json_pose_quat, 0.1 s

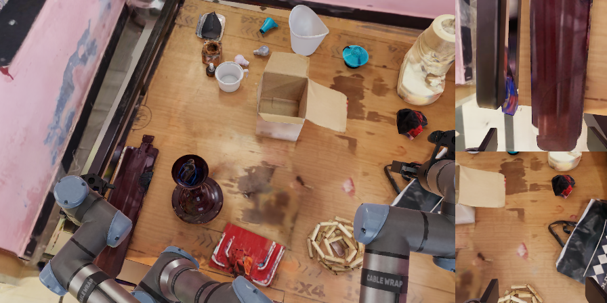R 462 -371 473, 47 -2 -88, -3 -100 0, 87. L 211 467 202, -2 16 -99, 4 -99 -16, 87. Camera -4 -2 1363, 42 10 -90, 22 -97 0
{"right": {"position": [0.462, -0.371, 0.473], "rotation": [0.005, 0.970, -0.015, 0.243], "gripper": 0.087}, "left": {"position": [0.211, 0.467, 0.202], "rotation": [0.079, -0.997, -0.021, 0.007], "gripper": 0.087}}

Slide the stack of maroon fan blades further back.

{"left": {"position": [0.121, 0.473, 0.131], "rotation": [0.054, -0.992, -0.017, 0.113]}}
